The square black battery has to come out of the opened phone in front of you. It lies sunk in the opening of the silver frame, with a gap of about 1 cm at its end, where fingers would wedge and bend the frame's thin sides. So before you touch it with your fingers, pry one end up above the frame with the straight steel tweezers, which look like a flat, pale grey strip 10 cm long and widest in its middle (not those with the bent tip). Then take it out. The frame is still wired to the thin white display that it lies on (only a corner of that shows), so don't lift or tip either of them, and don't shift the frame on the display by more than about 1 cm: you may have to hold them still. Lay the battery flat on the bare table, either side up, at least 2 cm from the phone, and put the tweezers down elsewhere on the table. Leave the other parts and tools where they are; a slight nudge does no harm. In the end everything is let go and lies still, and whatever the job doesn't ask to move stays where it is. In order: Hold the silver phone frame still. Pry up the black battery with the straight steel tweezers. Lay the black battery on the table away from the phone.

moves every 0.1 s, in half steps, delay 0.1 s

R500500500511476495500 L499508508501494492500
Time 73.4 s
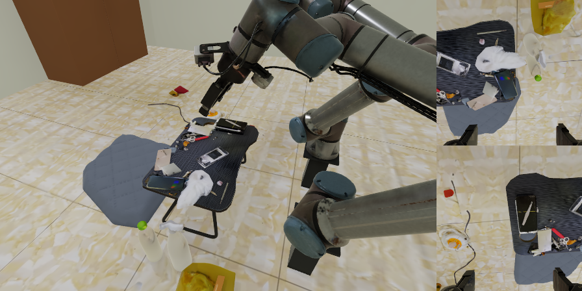C538 R551583523457588519459500409088 L494581388455587519460499408088

R500500500523454491500 L498518516502490484500
R500500500532434486500 L499524524502484478500
R500500500536426484500 L497530528503484476500
R500500500536424484500 L498532532505484476500
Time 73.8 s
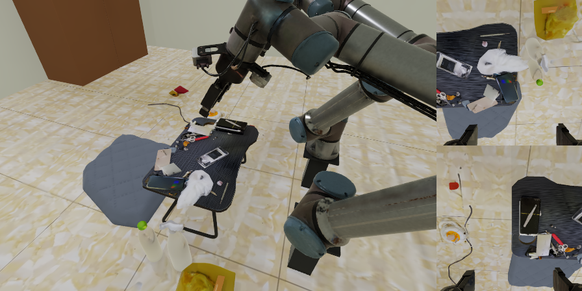C538 R551583523457588519478510403088 L494583390460590517464502407088

R500500500536426484500 L496534534504484478500
R500500500536428484500 L496536534504486478500
R500500500534430484500 L496534534502486480500
R500500500534434486500 L496536534502488480500
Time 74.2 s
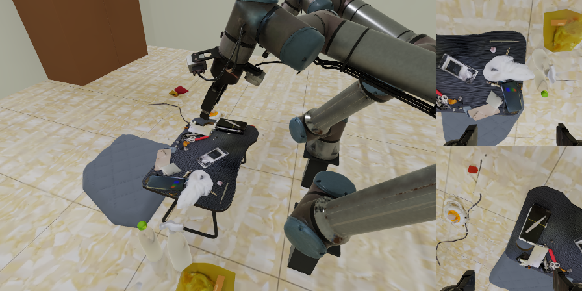C538 R551583523457588519509525404088 L494587394467593517470506405088

R500500500532436486500 L496536534502488482500
R500500500530438487500 L498536534502488482500
R500500500530438487500 L498536536502488482500
R500500500530438487500 L498536536502488482500
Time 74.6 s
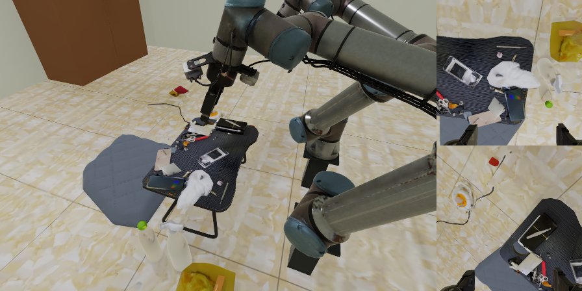C538 R551583523457588519535536414088 L493591398473595516476509403088

R500500500528444487500 L498534534502490484500
R500502498528444487500 L496534534504490484500
R500502498528444487500 L496534532504490484500
R500502498528442487500 L496534534504490484500
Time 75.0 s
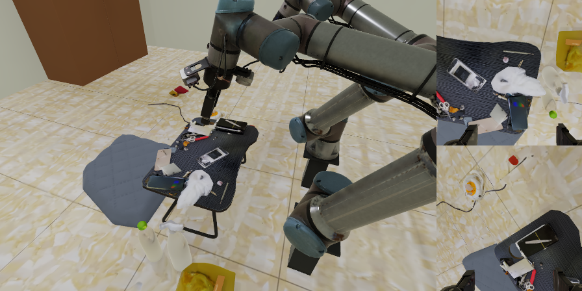C538 R551583523457588519556543429088 L493596402479597516481512403088

R500500500530440487500 L496534534504488484500
R500500500530440487500 L496534534502488484500
R500500500527444489500 L496532532502488484500
R498506498525454491500 L496534534502490484500
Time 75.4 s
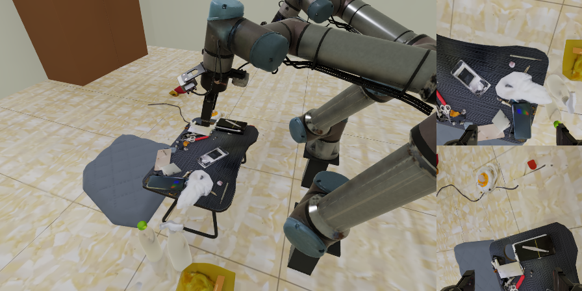C538 R551583523457588519574547451088 L493600406485598516486514402088

R496512498521464492500 L496534534502490484500
R494518497521472494500 L498536534502490484500
R493522495519478494500 L496536534504488484500
R493524495519482494500 L496536534504488484500
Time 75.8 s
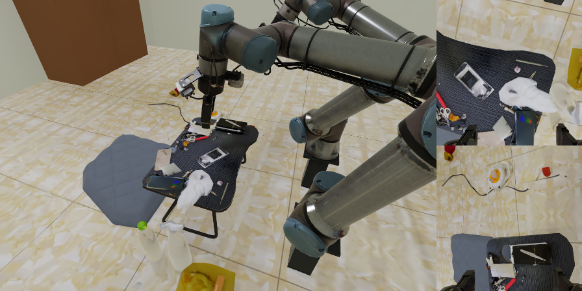C538 R550584523457588521581548467088 L493604409491598516491515402088

R493522495517484496500 L496534532504488484500
R491526495517484496500 L496534532502490484500
R489532493517484496500 L496534532502490484500
R489536493517484496500 L496534534502490484500
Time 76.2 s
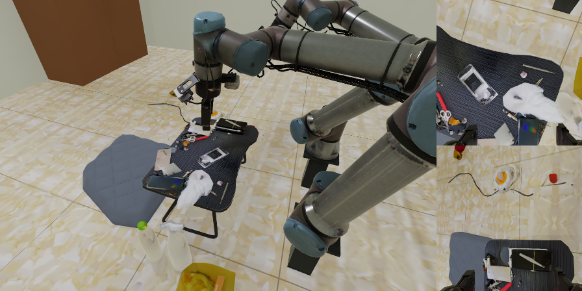C538 R549587522457587524584548476088 L492608413497599517497517401088

R487540492519484496500 L496536534502488484500
R487542492519484496500 L496536534504488484500
R487540492517486496500 L496534532504488484500
R487540490517486496500 L496534532504490484500
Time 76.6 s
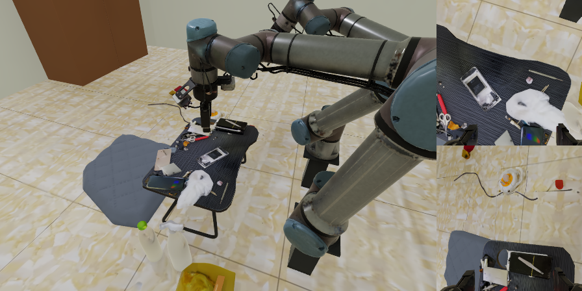C538 R548592521457586528586548485088 L492613417502598518502518402088

R487542490516486498500 L496534532504490484500
R487544490516484498500 L496534532502490484500
R487544490516484498500 L496534532502490484500
R485546490517484496500 L496534532502488484500
